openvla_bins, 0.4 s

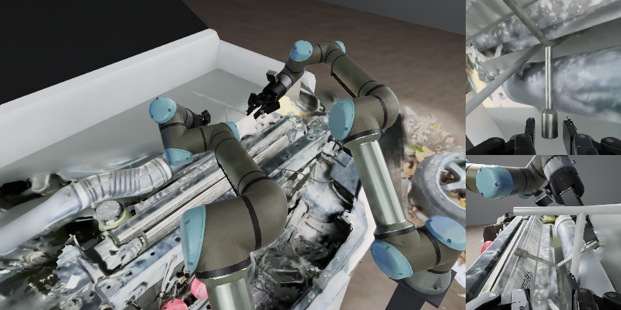R 73 -155 1372, -62 66 -43, -75 -35 56, 34. L -112 -95 1328, 28 11 95, -78 60 16, 31. Camera 993, 0 -78 -63

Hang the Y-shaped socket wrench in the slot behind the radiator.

128 128 128 128 128 128 99 123 126 111 128 128 128 92
